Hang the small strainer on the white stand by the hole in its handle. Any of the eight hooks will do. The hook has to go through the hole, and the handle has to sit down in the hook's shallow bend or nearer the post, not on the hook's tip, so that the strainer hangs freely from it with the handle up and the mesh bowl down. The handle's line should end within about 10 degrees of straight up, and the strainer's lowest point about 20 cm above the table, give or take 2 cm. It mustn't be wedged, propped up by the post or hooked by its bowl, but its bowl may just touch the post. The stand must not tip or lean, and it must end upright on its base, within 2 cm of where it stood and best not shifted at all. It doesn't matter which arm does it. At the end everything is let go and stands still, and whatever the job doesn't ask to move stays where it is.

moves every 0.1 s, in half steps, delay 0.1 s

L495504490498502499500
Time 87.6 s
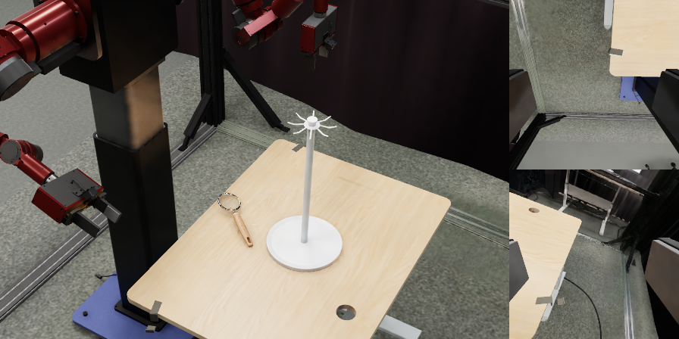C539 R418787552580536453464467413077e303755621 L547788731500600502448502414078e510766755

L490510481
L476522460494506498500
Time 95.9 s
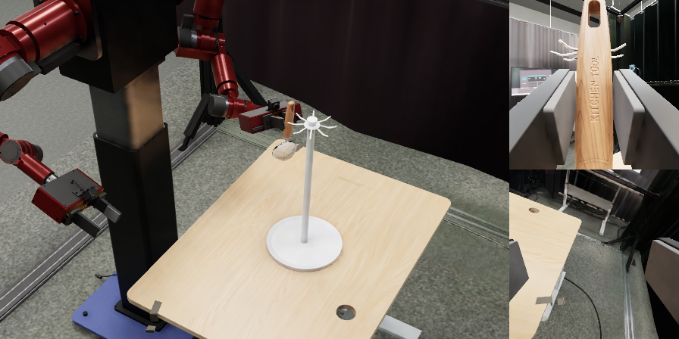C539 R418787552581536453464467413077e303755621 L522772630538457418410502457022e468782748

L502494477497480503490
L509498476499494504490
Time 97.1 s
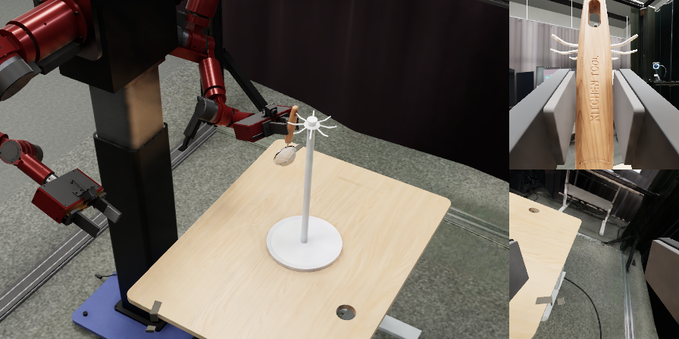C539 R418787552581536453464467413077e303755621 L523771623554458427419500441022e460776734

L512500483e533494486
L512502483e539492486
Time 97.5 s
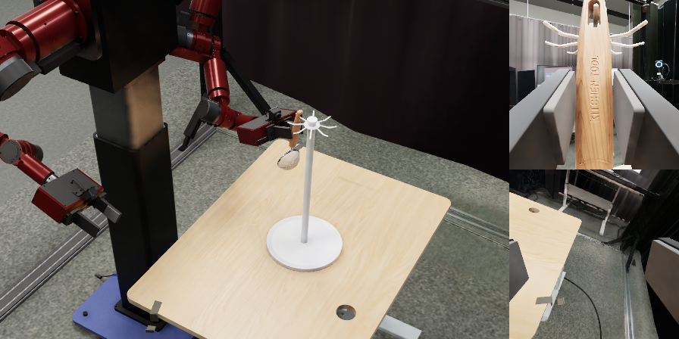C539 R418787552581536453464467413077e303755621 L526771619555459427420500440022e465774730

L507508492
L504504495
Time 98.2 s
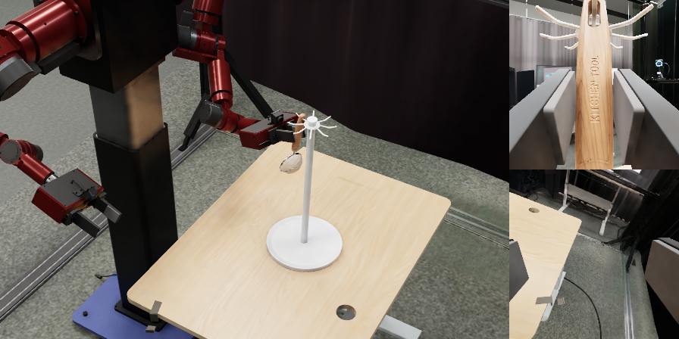C539 R418787552581536453464467413077e303755621 L527772618555459427420501440022e469772728

L500500500500500500531
L500500500500500500521
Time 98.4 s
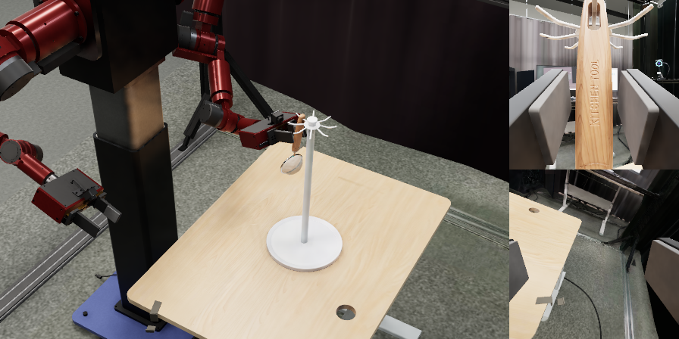C539 R418787552581536453464467413077e303755621 L527772618555459427420501440041e469772728

hold
hold
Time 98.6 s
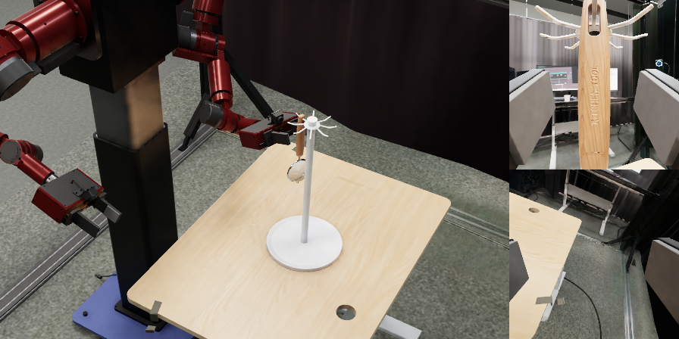C539 R418787552581536453464467413077e303755621 L527772618555459427420501440053e469772728

hold
hold
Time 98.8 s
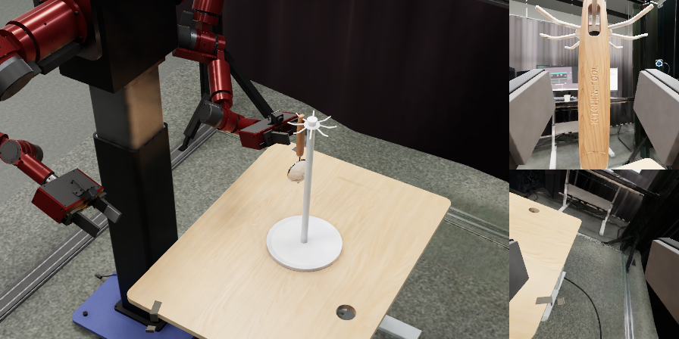C539 R418787552581536453464467413077e303755621 L527772618555459427420501440053e468772728

L493500508
L488500517
L471504539
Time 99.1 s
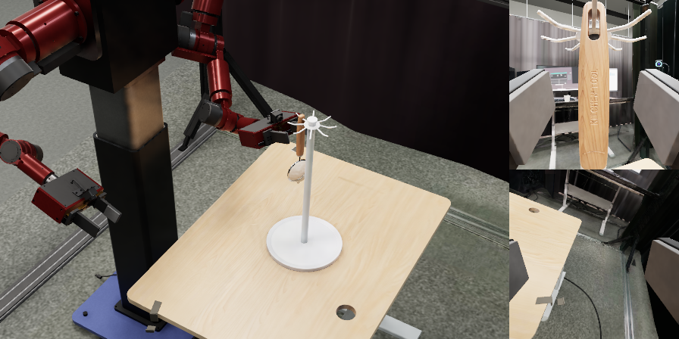C539 R418787552581536453464467413077e303755621 L527772619555459427420500440053e467773729

L457504555
L454508562
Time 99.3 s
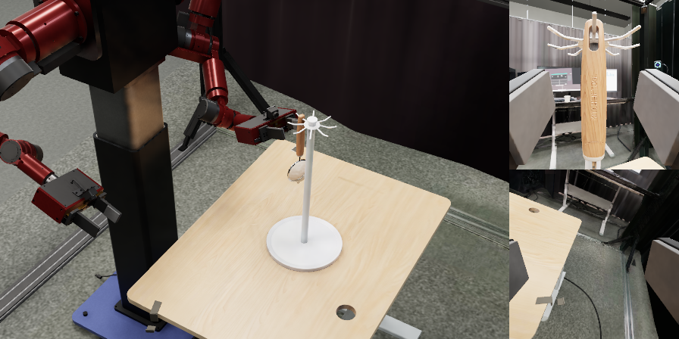C539 R418787552581536453464467413077e303755621 L523772623554458427420501440053e462776734

L454508562e454528570
L465506545e473518552
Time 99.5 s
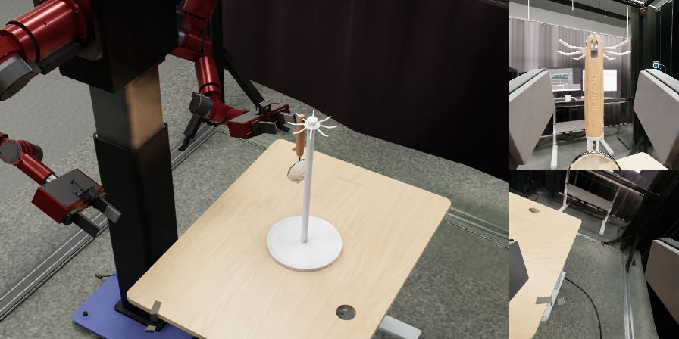C539 R418787552581536453464467413077e303755621 L518772630555459427420500440053e456779741

L478504526
L492502512
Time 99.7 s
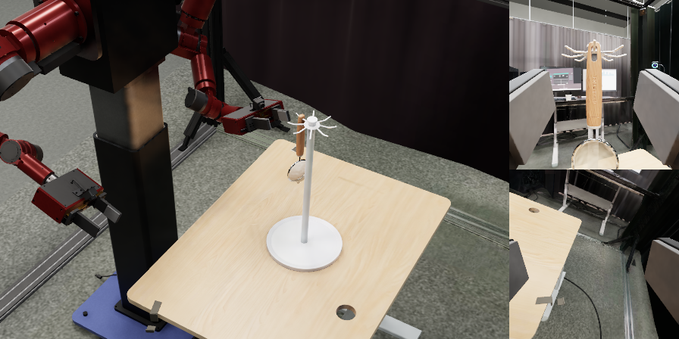C539 R418787552581536453464467413077e303755621 L515772634555459427420500440053e454781746

L497502503
hold
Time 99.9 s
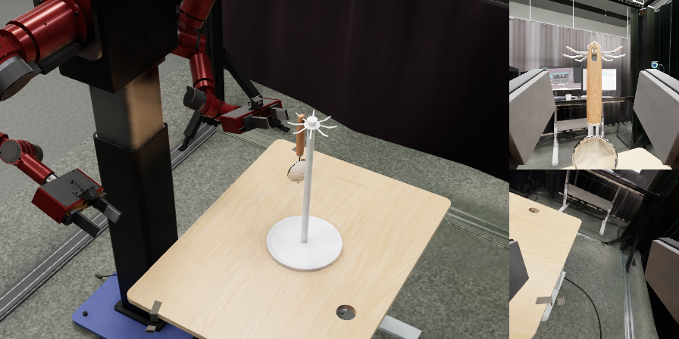C539 R418787552581536453464467413077e303755621 L515773635555459427420500440053e453782747

hold
hold
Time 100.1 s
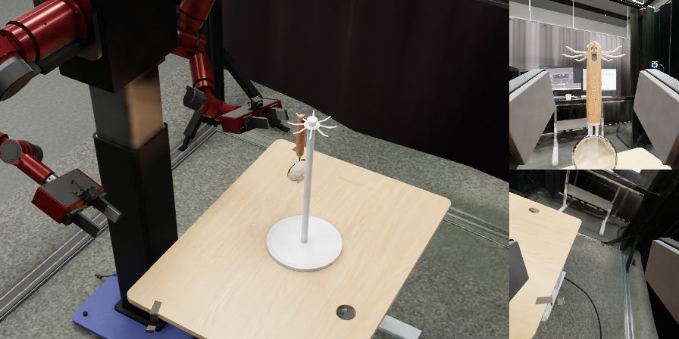C539 R418787552581536453464467413077e303755621 L514773635555459427420500440053e453782747

hold
hold
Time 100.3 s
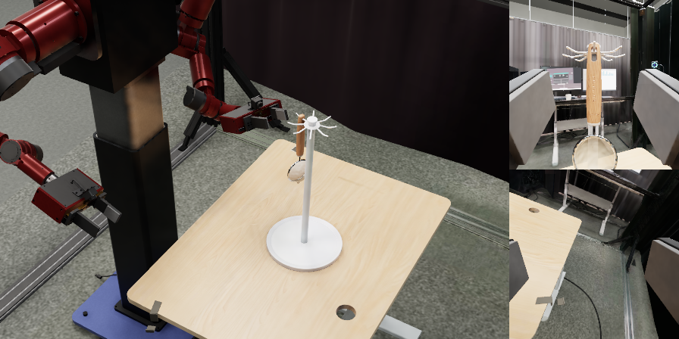C539 R418787552581536453464467413077e303755621 L514773635555459427420500440053e453782747

hold
hold
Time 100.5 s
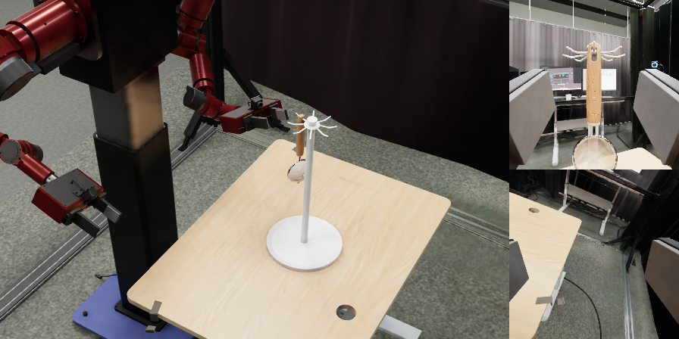C539 R418787552581536453464467413077e303755621 L514773635555459427420500440053e453782747

hold
hold
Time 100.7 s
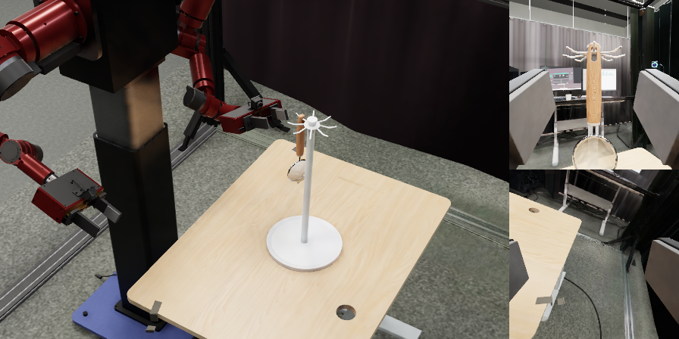C539 R418787552581536453464467413077e303755621 L514773635555459427420500440053e453782747

hold
hold
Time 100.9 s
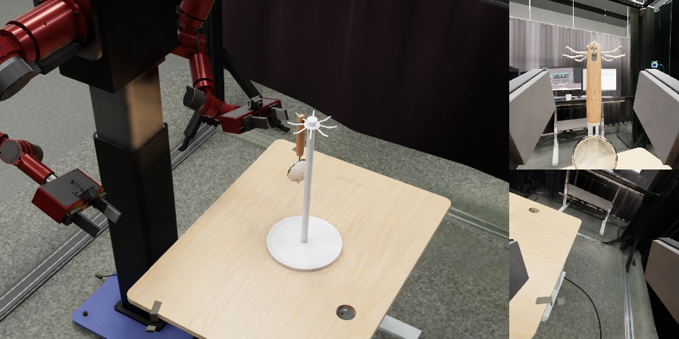C539 R418787552581536453464467413077e303755621 L514773635555459427420500440053e453782747

hold
hold
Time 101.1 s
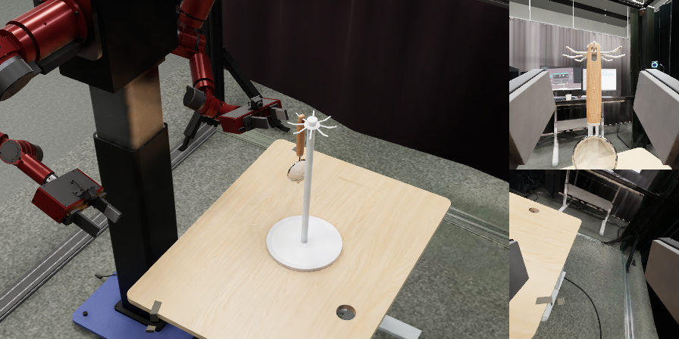C539 R418787552581536453464467413077e303755621 L514773635555459427420500440053e453782747

done
